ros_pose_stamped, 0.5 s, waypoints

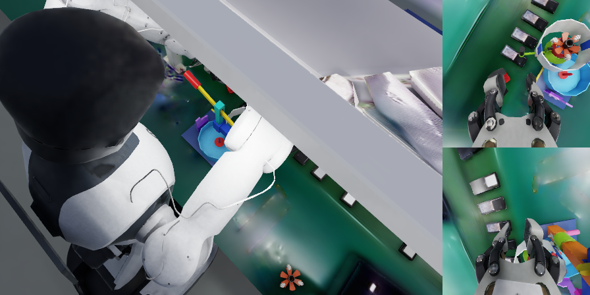R 464 -200 154, 0 -48 -88, -96 24 -13, 30. L 522 109 177, 36 -61 -71, -87 -49 -2, 41. Camera 54 -318 1131, 24 25 -94, 71 -70 0
right_pose: {position: {x: 0.4642, y: -0.2003, z: 0.1539}, orientation: {x: 0.584, y: -0.773, z: 0.197, w: 0.152}}
right_gripper: {position: 0.0299}
left_pose: {position: {x: 0.5220, y: 0.1089, z: 0.1768}, orientation: {x: 0.796, y: -0.467, z: 0.336, w: 0.186}}
left_gripper: {position: 0.0410}

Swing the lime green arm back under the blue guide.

right_pose: {position: {x: 0.4420, y: -0.2691, z: 0.1251}, orientation: {x: 0.466, y: -0.857, z: 0.165, w: 0.144}}
right_gripper: {position: 0.0303}
left_pose: {position: {x: 0.5339, y: 0.0524, z: 0.1344}, orientation: {x: 0.798, y: -0.412, z: 0.385, w: 0.214}}
left_gripper: {position: 0.0411}
